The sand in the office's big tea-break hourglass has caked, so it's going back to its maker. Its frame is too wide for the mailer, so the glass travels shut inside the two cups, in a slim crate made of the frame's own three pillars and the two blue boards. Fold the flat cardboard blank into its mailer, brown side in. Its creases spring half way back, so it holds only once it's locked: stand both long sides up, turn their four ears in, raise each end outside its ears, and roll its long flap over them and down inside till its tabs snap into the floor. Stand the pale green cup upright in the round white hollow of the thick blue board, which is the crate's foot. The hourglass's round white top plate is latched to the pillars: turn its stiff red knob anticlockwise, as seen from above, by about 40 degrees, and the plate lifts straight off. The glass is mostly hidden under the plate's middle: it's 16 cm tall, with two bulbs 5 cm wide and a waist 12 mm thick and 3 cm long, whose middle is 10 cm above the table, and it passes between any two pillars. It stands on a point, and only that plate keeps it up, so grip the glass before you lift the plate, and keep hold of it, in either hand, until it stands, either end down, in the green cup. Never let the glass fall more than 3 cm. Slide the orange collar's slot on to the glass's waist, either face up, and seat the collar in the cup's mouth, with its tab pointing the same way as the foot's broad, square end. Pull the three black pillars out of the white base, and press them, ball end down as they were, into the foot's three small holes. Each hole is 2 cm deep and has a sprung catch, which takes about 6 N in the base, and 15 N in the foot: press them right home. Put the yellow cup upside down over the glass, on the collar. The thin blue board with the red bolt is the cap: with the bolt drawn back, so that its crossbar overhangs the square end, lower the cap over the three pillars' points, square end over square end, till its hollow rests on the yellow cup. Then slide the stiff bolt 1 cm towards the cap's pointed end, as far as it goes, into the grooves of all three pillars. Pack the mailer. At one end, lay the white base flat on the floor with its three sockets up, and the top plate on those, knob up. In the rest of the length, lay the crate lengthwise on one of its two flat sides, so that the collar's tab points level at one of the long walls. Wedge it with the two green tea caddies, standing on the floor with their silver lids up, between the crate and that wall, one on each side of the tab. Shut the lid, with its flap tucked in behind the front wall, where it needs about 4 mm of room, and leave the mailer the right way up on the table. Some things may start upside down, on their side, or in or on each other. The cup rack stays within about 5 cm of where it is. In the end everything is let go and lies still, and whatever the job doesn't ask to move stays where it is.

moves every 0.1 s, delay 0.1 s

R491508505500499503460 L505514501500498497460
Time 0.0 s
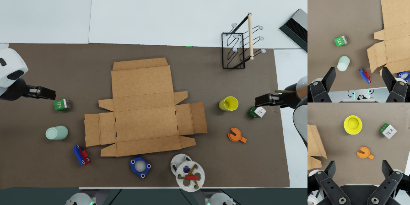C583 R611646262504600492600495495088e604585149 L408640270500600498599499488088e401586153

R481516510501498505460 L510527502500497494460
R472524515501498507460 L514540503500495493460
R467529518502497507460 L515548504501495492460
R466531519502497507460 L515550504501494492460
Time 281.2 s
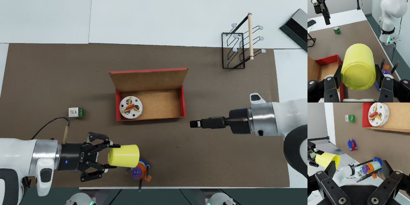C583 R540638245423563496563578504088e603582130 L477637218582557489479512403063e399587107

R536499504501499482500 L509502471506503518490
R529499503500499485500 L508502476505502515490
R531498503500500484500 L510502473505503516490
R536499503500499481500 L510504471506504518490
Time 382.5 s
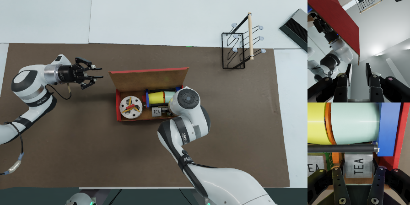C583 R531711264500600499600500506050e574596164 L451660299599485497495453588031e362625192

R500500497
R500500497
R500500497
R500500497
R500500498
R500500498
hold
R500500499500500500514
R500500499500500500510
R500500499500500500510
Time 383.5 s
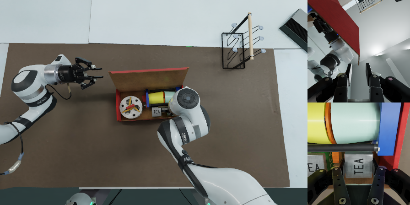C583 R531711264500600499600500506054e574597164 L451660299599485497495453588031e362625192

R500500499501500500507
hold
hold
hold
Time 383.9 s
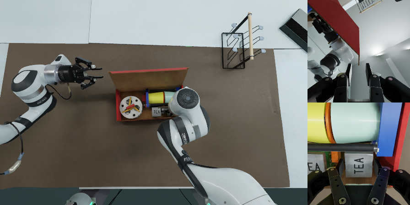C583 R531711263500600499600500506061e574597164 L451660299599485497495453588031e362625192

hold
hold
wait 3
R501489499 L509498500502500500500
R501479499 L518496500504500500500
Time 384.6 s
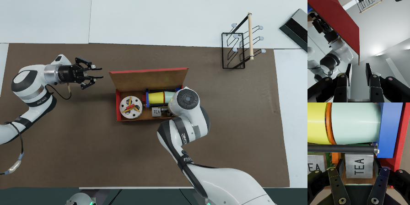C583 R531712264500600500600500506061e574596163 L452660299599485497495453588031e363624192

R502464499 L523495500504500500500
R504453499 L525495502503499500500
R506460499 L518495504502498500500
R514458500499502498500 L515496505502497500500
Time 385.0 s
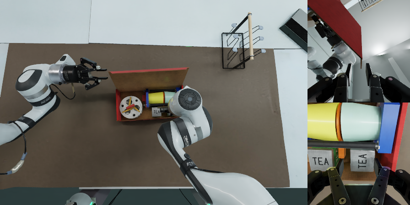C583 R529702264497600501600502507061e577594161 L458659297599485494498452588031e365624193

R521459501498502497500 L513496505502497499500
R526458501498502496500 L514496505502497499500
R532457502499501497500 L513496504502497499500
R537458503499501497500 L512497504502497499500
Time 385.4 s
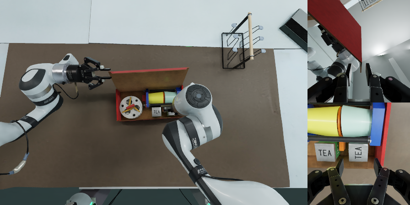C583 R533691264498600501600502507061e582591158 L462658297599485494498452587031e366624194

R541461502499501497500 L511497504502497499500
R546463502499501497500 L508498504502497499500
R548465503 L506498504502497499500
R548467502 L505498504502496499500
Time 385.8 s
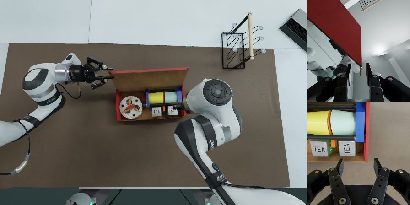C583 R543681265498600501600502505061e587588155 L464658297599485494498451587031e367624194

R549469502498499498500 L504498504502496499500
R550470501498499498500 L503498504501497500500
R550470501498498498500 L503498503501497500500
R550470501499498497500 L502498503501497500500
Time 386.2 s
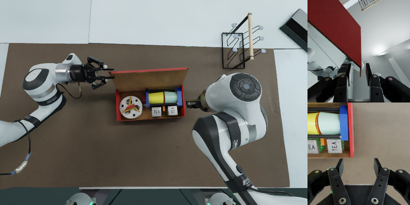C583 R556673266498600501600502505061e593587152 L464658298599485495497451587031e367624194

R550470502499499497500 L502498502
R549471501499499497500
R538478500498499498500
R535481500498499498500 L497499499
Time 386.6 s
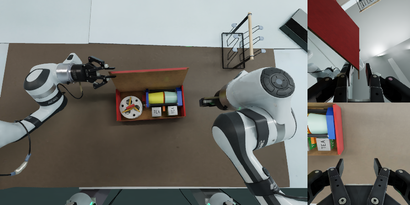C583 R568666267498600501600502505061e597585150 L466658298599485497495450587031e367623194

R532483500498499497500 L497499500
R531484500498499497500
R530484500499499497500
R525486500499499497500
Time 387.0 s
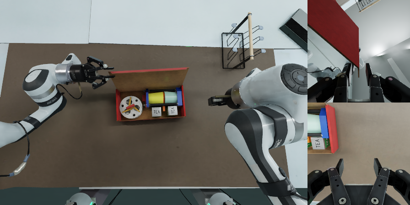C583 R574664267498600501600502505061e599585150 L464658298599485497495450587031e367623193

R523487499499499497500
R521487498498499497500
R521488498498499497500
R521488498498499498500
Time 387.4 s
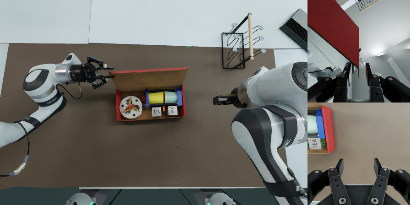C583 R577662267498600501600502505061e600585149 L465657298599485497495450587031e367623193

R521488498
R521488498
R518489498
R515490497
